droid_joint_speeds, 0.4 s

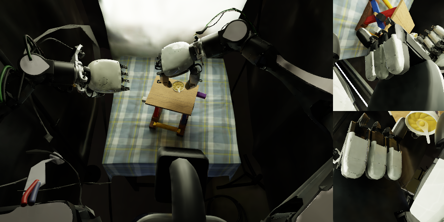R joints 8 -77 77 -126 56 44, 411 -4 198, -50 2 -87, -10 -99 3, 41, tips 44 105 68, 46 38 75, 24 75 6, 38 73 -9, 50 73 -26. L joints -2 -29 56 127 -57 -20, 392 222 181, -11 -3 -99, 24 -97 0, 28, tips 38 -99 72, 39 -44 74, 23 -73 11, 38 -73 -4, 48 -73 -18. Camera -12 25 755, 50 1 -86, 3 -100 1

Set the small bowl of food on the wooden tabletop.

[-0.06, -0.09, 0.09, 0.06, 0.01, -0.06, 0.67, 0.000, 0.000, 0.000, 0.000, 0.000, 0.000, 0.000, 0.000, 0.000, 0.000, 0.000, 0.000, 0.000, 0.000, 0.000, 0.00, 0.00, 0.00, 0.00, 0.00, 0.00, 0.64, 0.000, 0.000, 0.000, 0.000, 0.000, 0.000, 0.000, 0.000, 0.000, 0.000, 0.000, 0.000, 0.000, 0.000, 0.000]
